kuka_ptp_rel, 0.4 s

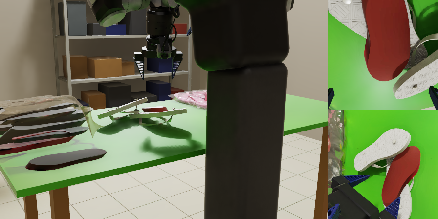R joints -40 -42 -6 -118 -73 108 -41, 393 -169 344, 34 45 -83, 0 -88 -48, 103. L joints -67 20 -58 -93 50 91 -140, 366 -53 169, 15 -8 -99, 47 88 0, 102. Camera -648 695 347, 77 -59 -23, -61 -79 0

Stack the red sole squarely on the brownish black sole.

L: PTP_REL {A1 0.77, A2 -0.42, A3 -1.03, A4 2.05, A5 -1.02, A6 -2.35, A7 0.86}
L: GRIP(103.4)
